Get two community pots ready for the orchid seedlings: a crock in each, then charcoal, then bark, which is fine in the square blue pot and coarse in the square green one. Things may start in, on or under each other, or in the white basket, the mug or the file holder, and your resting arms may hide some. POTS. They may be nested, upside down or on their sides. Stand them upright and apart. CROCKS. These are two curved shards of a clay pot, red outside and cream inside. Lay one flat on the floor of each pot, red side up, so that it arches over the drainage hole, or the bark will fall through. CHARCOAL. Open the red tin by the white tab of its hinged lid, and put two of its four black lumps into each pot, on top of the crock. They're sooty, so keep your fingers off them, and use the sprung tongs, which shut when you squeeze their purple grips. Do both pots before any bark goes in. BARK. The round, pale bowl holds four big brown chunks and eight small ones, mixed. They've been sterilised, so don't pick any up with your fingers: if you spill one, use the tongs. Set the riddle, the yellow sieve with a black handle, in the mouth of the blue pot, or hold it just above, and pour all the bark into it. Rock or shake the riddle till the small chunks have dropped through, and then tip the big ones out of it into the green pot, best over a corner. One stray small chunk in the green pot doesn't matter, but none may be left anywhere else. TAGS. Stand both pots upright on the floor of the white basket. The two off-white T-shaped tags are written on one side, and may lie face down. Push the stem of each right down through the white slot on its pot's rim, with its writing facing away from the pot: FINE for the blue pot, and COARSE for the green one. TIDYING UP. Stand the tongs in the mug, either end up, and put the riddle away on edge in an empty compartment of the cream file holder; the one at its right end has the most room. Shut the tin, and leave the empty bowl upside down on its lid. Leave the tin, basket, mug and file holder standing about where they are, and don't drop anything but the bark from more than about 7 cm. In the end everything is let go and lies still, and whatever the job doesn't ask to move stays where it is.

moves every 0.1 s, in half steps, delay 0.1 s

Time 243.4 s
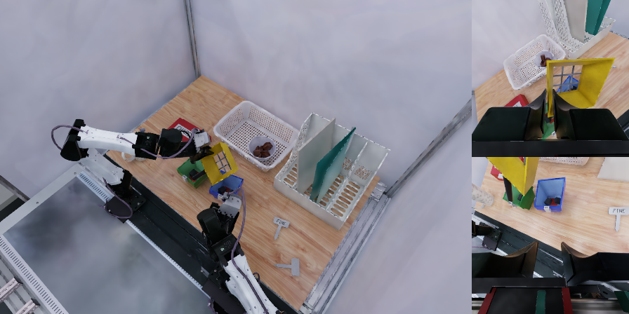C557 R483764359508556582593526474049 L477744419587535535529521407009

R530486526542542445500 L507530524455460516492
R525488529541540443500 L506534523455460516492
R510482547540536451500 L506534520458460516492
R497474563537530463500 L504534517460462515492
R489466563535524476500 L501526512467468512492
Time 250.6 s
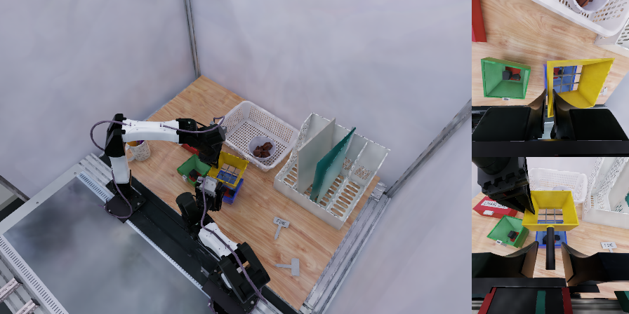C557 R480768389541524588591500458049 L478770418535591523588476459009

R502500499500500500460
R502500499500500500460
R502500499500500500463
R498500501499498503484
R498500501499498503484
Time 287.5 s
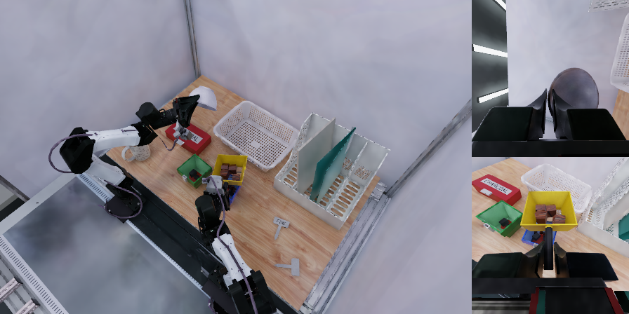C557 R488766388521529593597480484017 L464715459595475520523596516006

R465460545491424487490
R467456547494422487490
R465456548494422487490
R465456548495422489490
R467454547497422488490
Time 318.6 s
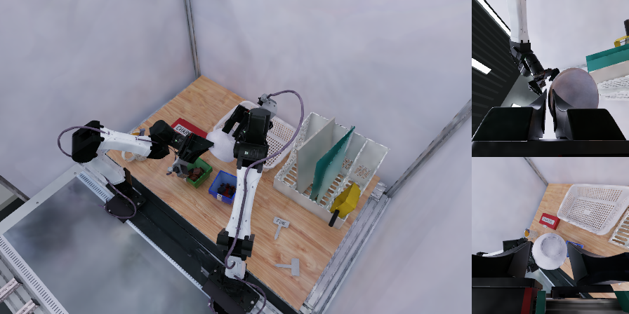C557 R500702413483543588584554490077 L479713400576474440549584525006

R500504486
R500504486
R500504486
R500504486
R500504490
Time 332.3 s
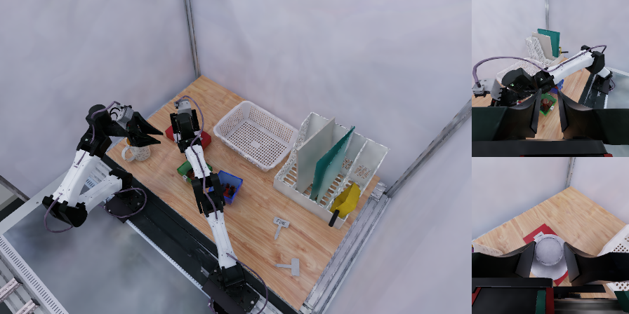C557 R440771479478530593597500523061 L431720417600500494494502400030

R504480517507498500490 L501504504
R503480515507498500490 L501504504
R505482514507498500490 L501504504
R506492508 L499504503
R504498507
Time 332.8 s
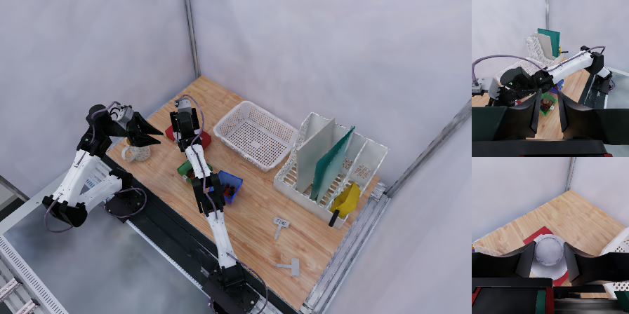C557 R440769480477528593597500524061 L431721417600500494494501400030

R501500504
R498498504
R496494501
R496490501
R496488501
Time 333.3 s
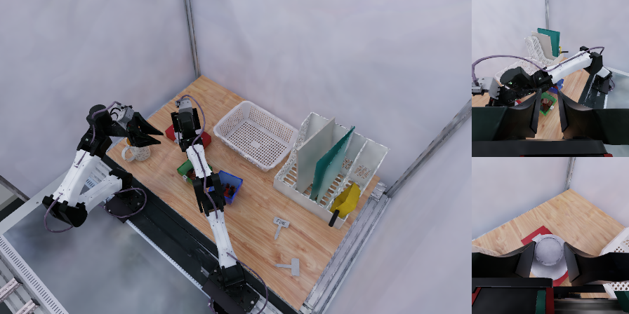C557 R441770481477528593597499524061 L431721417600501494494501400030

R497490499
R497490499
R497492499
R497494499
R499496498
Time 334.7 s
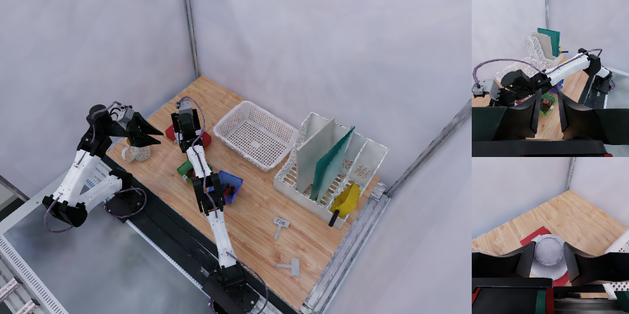C557 R441773482477527594597499524061 L431721417600501494494501400030

R501528504
R501530502
R501536502
R503536501
R502540499
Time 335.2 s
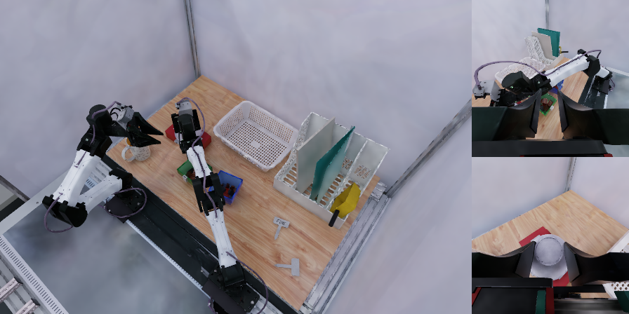C557 R440773483477525594597499524061 L431721417600501494494501400030

R503544498493502497490
R502544496493502497490
R505546497492502496490
R504546495491502497490
R504546495491500497490
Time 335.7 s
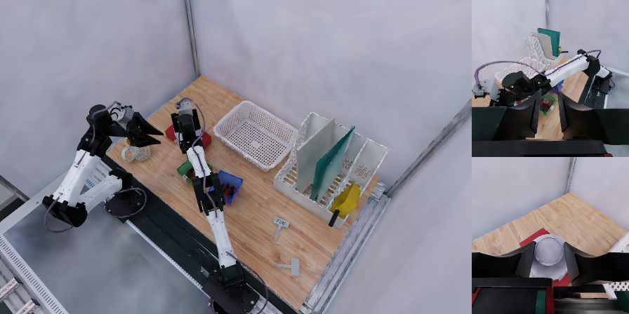C557 R440773483477524594597499524061 L431721417600501494494501400030

R502538496493500497490
R502522496
R502504499
hold
hold
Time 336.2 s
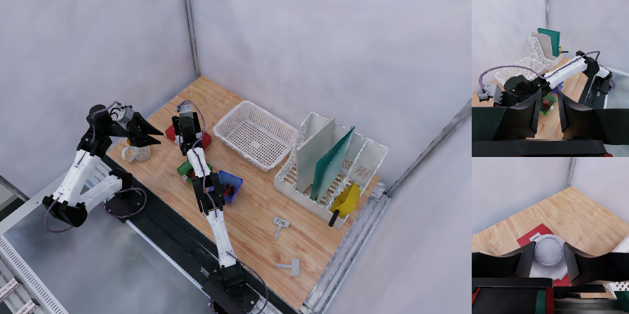C557 R440778483477527594597499524061 L431721417600501494494501400030

hold
R499502498497500499518
R501500497497500499518
R501502497497500499517
hold
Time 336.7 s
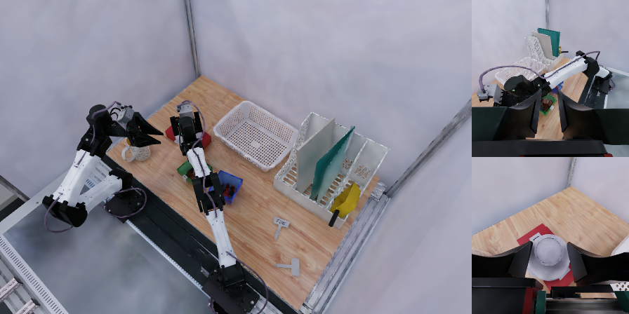C557 R440778483477526594597499524077 L431721417600501494494501400030

hold
hold
hold
R504480488
R507458478
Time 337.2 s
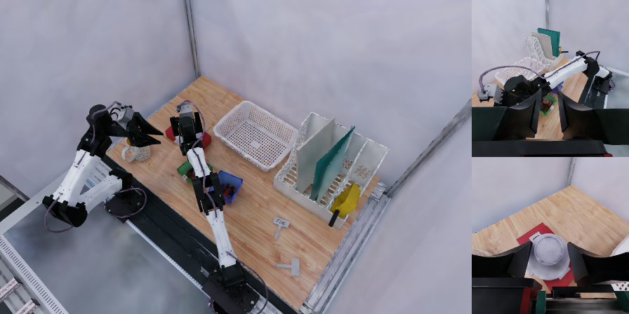C557 R440779482477528593597498524078 L431721417600501494494501400030

R513428462500502500500
R517396450499502498500
R532388440498508497500
R545386435498514497500
R553408435497516495500
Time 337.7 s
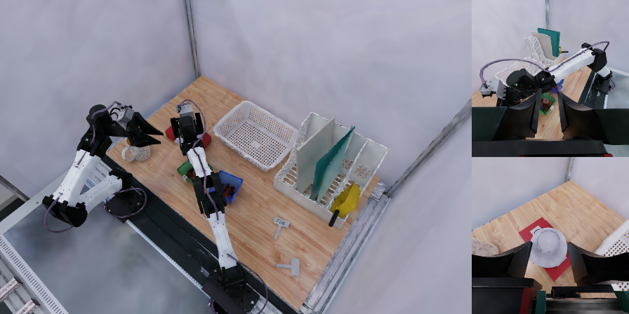C557 R443773475478533592597498524078 L431721417600501494494501400030

R559434433494518495500
R565458432491518494500
R567474428488518493500
R571474427489518495500
R578466430492518498500
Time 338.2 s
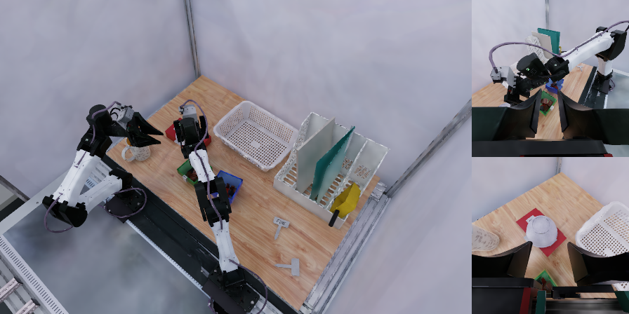C557 R452767461487541590598494517078 L431721417600500494494501400030

R583462429494520499500
R566462451497516499500
R563468450497516502500
R562478446494516502500
R571492430490518500500
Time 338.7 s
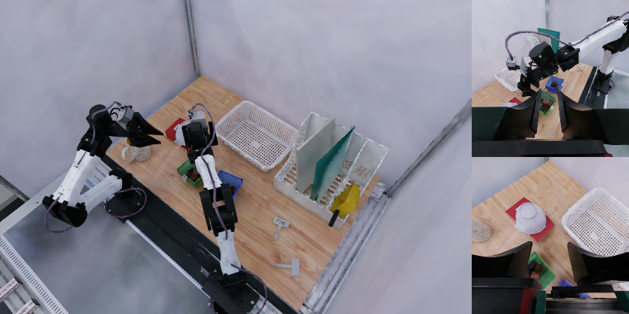C557 R463764450494546588599492511078 L431721417600500494494501400030

R559484445494516502500
R561478447497516502500
R562480446497516502500
R572490432491516501500
R561488447494514502500
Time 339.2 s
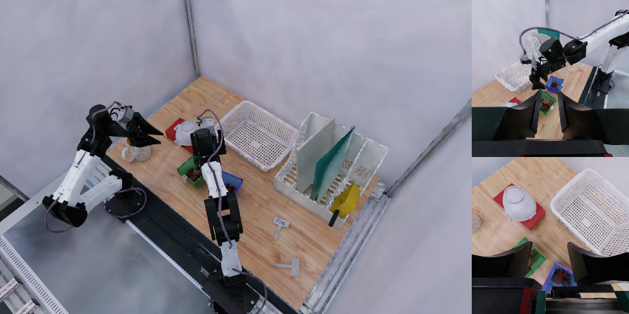C557 R473765439500553585599491505078 L431721417600500494494501400030

R559488445494516502500
R559494441492514503500
R565504429489516502500
R557498445492514503500
R555496446493514504500
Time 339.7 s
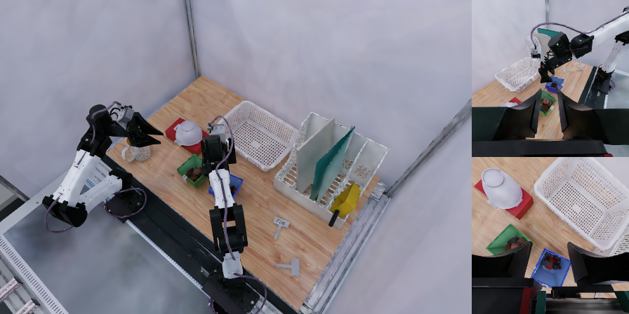C557 R485765428507558581599490499078 L431721417600500494494501400030

R556500443493512504500
R563508428489514505500
R550504442491510504500
R547502444492510506500
R547508441492508506500
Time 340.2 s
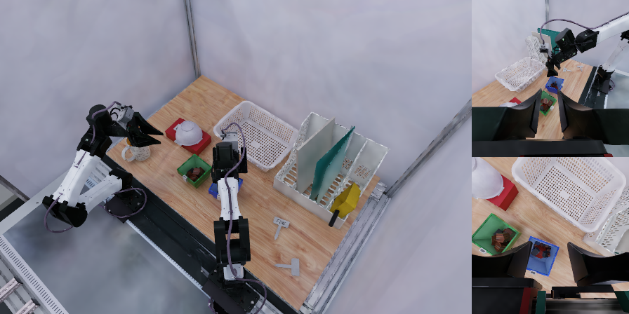C557 R496765418513561578599490491078 L431721417600500494494501400030

R558518429487510506500
R548512443491508504500
R545508445491508504500
R546512442491506504500
R557520430486508505500
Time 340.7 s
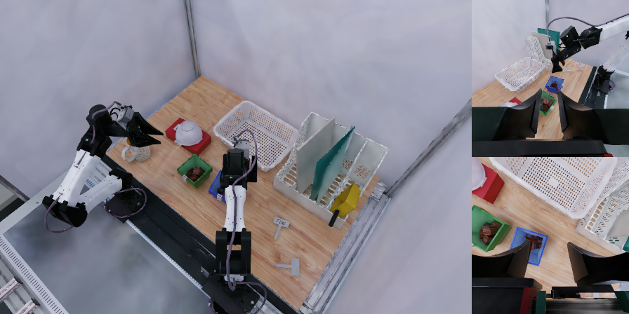C557 R506767408517566574599492485078 L431721417600500494494501400030

R546516442488506503500
R543514442489506505500
R540518441489504505500
R553526428486506507500
R543520442489504505500
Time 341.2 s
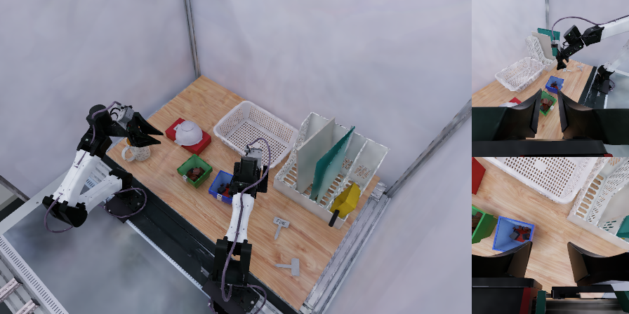C557 R517769397520570568597493479078 L431721417600500494494501400030

R539520444489504505500
R537524444488502508500
R547528434487504509500
R539522444490504507500
R535524445490504507500
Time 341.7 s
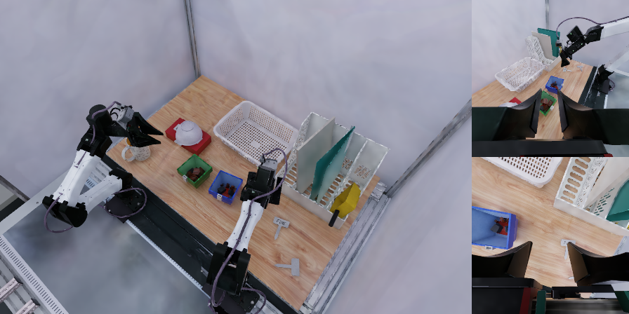C557 R529773386523575562596494472078 L431721417600500494494501400030

R533528446490502510500
R544534436488504511500
R537528448490504510500
R531538453488504511500
R527544458489504512500
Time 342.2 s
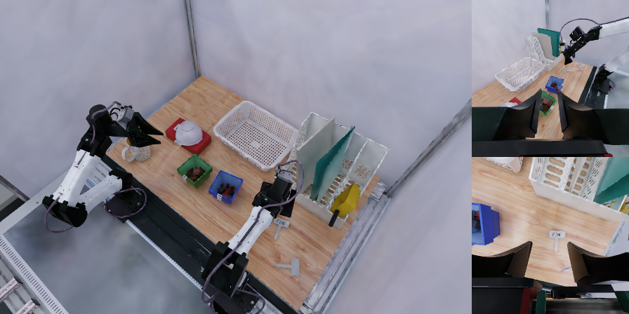C557 R539776376525579556594495465078 L431721417600500494494501400030

R530552455488506515500
R532554454487508516500
R515552475490502514500
R500548490495498511500
R492546498496496508500
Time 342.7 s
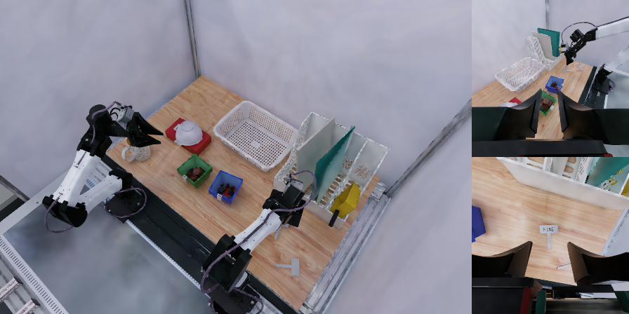C557 R545783368524583550592497460078 L431721417600500494494501400030

R498538504
R503530508
R504526509
R503526508502500503500
R504526509
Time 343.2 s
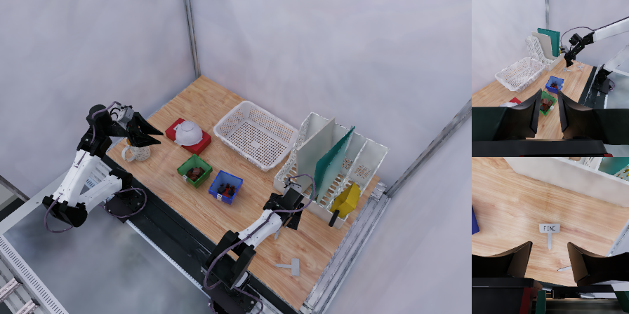C557 R545789368522585548592498461078 L431721417600500494494501400030

R503524508
R502520506
R499514506
R499510506
R498510504
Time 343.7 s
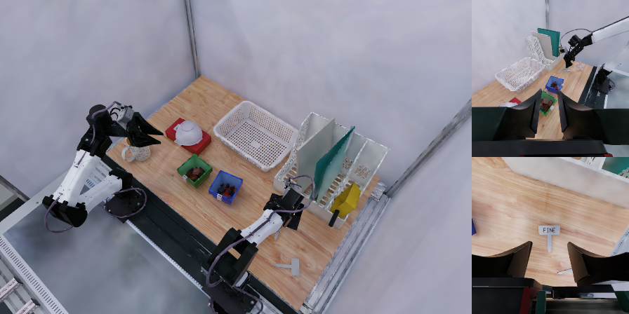C557 R545791368522585548592498461078 L431721417600500494494501400030

R497510502
R497510502
R497510502
R498506501
hold
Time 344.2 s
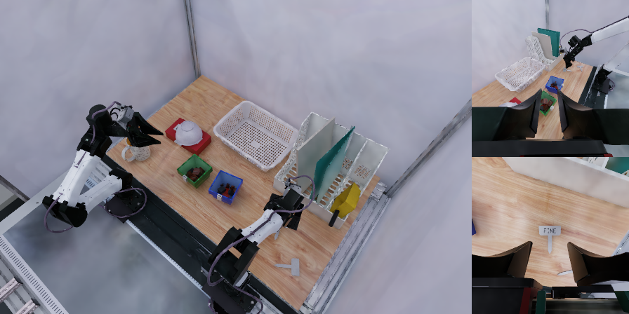C557 R545793369521585548592499461078 L431721417600500494494501400030

hold
hold
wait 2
R502516503500502500506
R504532507500502500506
R506550508
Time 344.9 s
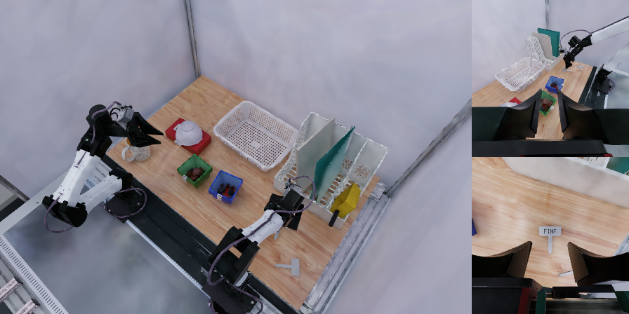C557 R545794369521585549592500461081 L431721417600500494494501400030

R508552512
R511534512
R513522515504500495500
R513516515505500494500
R509518513
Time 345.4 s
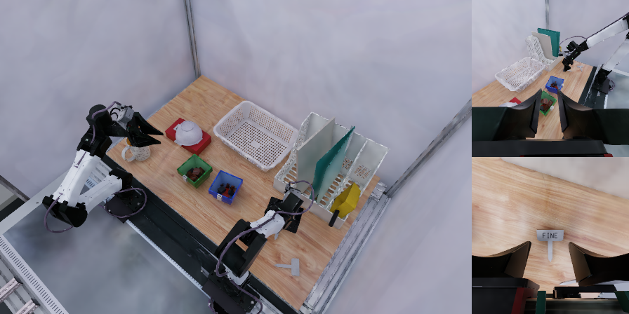C557 R546802370520586548592501461083 L431721417600500494494501400030

R506516508
R506506508
R504500507
R503504505
R502512503
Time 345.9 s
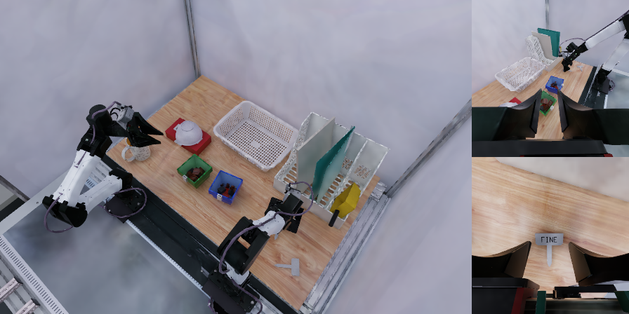C557 R547805371521585549592500460083 L431721417600500494494501400030

R499512503
R498516501
R499516503
R502512503
R499508503
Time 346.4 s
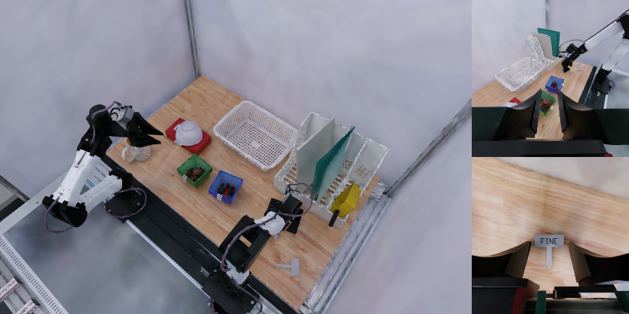C557 R547807371521585549592500460083 L431721417600500494494501400030

R498504501
R497506499
R497506499
R496506498
R496504498
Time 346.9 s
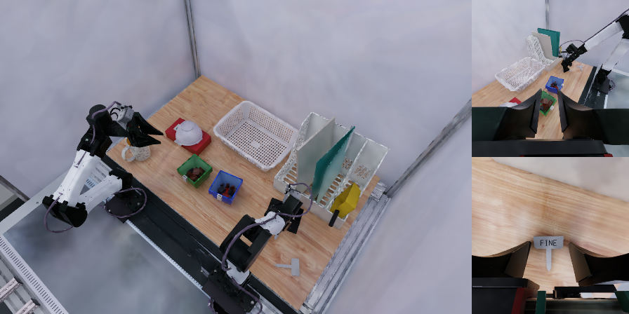C557 R547807371522584550592500460083 L431721417600500494494501400030

R496504498
R497504495
R497504495
R499504496
R498504497
R497504495
R499504496
R498504497497500502460
R498504497497500502460
R497504495497500502460
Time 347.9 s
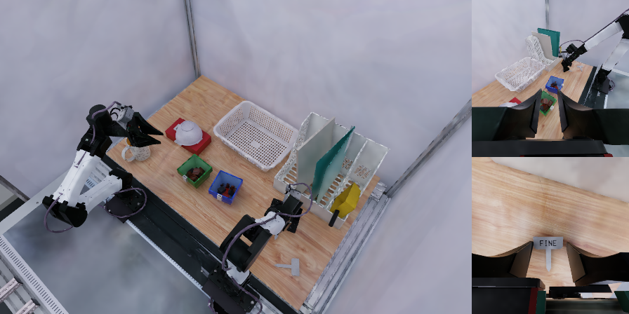C557 R547807371522584550592500460069 L431721417600500494494501400030

R497504495497500502460
R497504495497500502460
R497504495497500502460
R497486495
R497470495
R497448495
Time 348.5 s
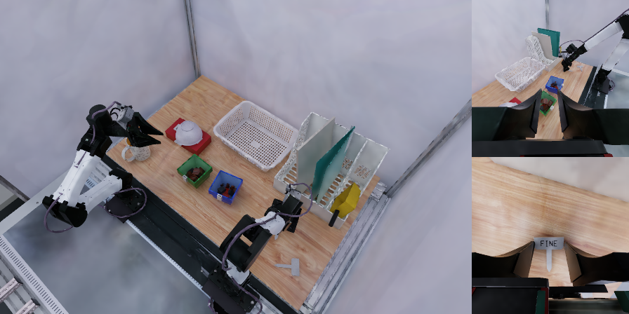C557 R547807371522584549591500460065 L431721417600500494494501400030

R499426498
R504426507505500497490
R513432515510500490490
R515448519512498489490
R515458519510498490490
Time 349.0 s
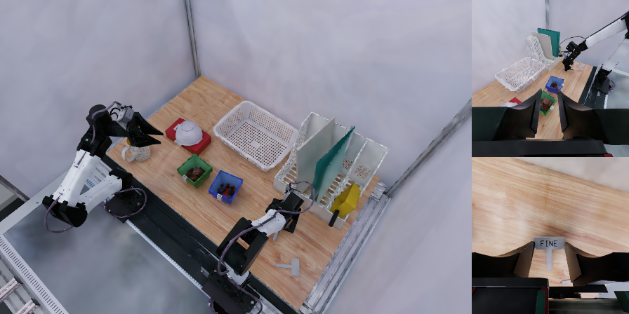C557 R545803368518588544591502460065 L431721417600500494494501400030

R517458522512500489490
R521456524514500488490
R521458524514500488490
R517466522510498490490
R511482512507500496490
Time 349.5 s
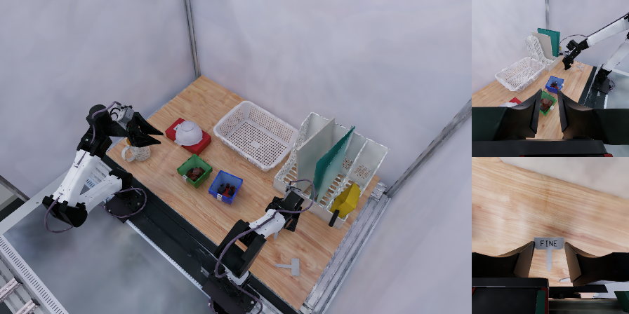C557 R546799370520586547591501460065 L431721417600500494494501400030

R504496507
R501504502
R501504502
R501504502
hold
R500504500
R498504501
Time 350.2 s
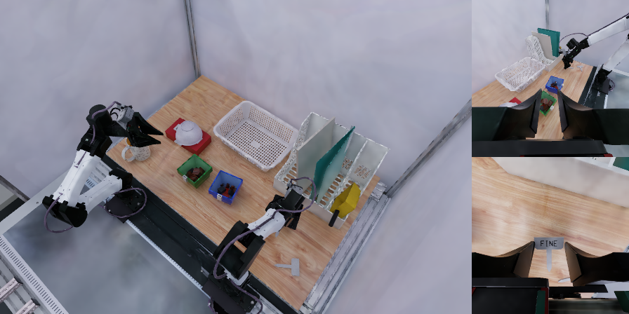C557 R547797371521585548591500460065 L431721417600500494494501400030

R497504499
R497504499
R499506498
R496506498
R478494503503496498490 L519514499496504505500
R458482509505492494490 L540526499494508509500
R437470514511488488490 L563542501488512515500
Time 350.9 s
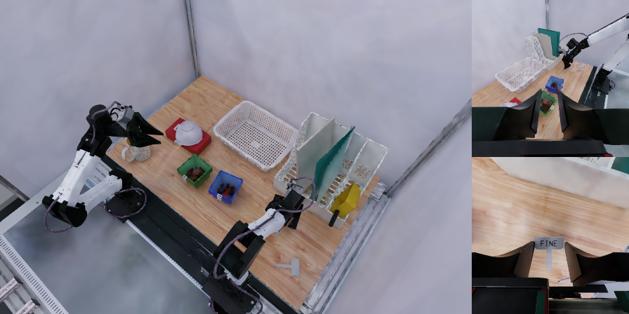C557 R546797371521585549592500460065 L432721417600501492492502400030

R427456518516486482490 L578556515483510521500
R449460510515492483490 L562550528485500520500
R455462509516494482490 L562550531487500521500
R453466510515492480490 L565544524490504521500
R455474504514492481490 L561534512492510517500
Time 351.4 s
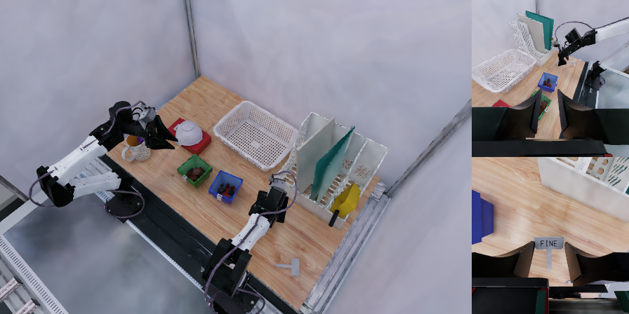C557 R533790376522577560596495472065 L444731417598512482483488402030

R447464512520488477490 L568532512491514518500
R450460512523490473490 L569520513492516517500
R462470509519494478490 L556500508497514509500
R459464514522490475490 L560502503495518511500
R461462514525492473490 L562510499493522514500
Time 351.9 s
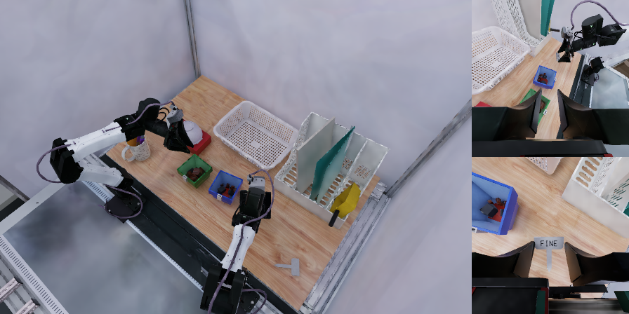C557 R520783379521566572598486484065 L457743420592526471478472407030

R474472508519496478490 L551500497495520511500
R463464513522492475490 L552514491488524515500
R464456518525492473490 L549520483484526518500
R449454518528488466490 L563518479480532521500
R439446520532484466490 L568528476476534526500
